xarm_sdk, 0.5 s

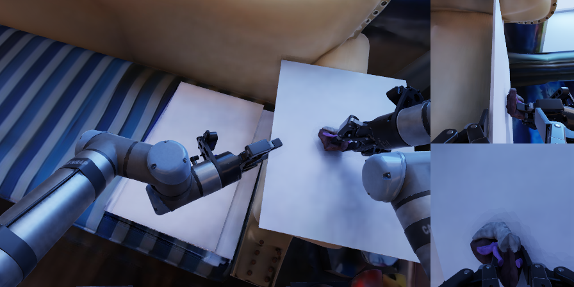R 403 -331 252, 21 37 -91, -45 -79 -42, 32. L 395 -161 248, 43 -90 -11, -1 -13 99, 61. Camera 122 -2 875, 42 -2 -91, -2 -100 1
right.set_servo_cartesian([402.7, -330.9, 252.2, -155.0, 0.0, -29.4])
right.set_gripper_position(310)
left.set_servo_cartesian([395.3, -160.5, 247.8, 96.3, -3.9, 25.1])
left.set_gripper_position(589)

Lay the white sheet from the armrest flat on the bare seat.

right.set_servo_cartesian([402.4, -331.3, 268.7, -155.0, 0.0, -29.4])
right.set_gripper_position(4)
left.set_servo_cartesian([402.4, -173.4, 248.3, 96.2, -4.0, 25.1])
left.set_gripper_position(584)
